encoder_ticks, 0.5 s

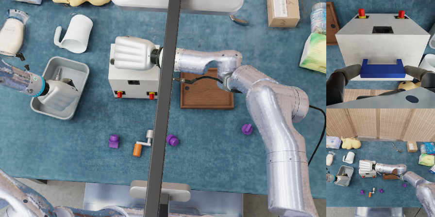R joints 94 -90 -3 -51 -110 43 10, 460 112 192, 31 2 -95, -7 100 0, 68, tips 1 90 126, -10 149 141, -17 88 82, -34 80 76, -54 84 76. L joints -39 -71 -40 -58 45 -57 159, 397 363 79, 51 49 -71, -27 -69 -68, 24, tips -10 101 119, 7 121 146, 12 80 78, 30 77 73, 48 81 67. Camera 2 -10 1221, 30 3 -95, 9 -100 0
3119,1029,2012,1465,796,2542,2163,68,1,90,126,-10,149,141,-17,88,82,-34,80,76,-54,84,76,1606,1244,1597,1389,2559,1404,3857,24,-10,101,119,7,121,146,12,80,78,30,77,73,48,81,67

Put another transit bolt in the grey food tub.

3119,1029,2012,1465,796,2542,2163,23,1,89,126,-10,149,141,-17,88,82,-34,80,76,-54,84,76,1730,1240,1516,1241,2493,1495,3898,31,-10,101,119,7,121,146,12,80,78,30,77,73,48,81,67
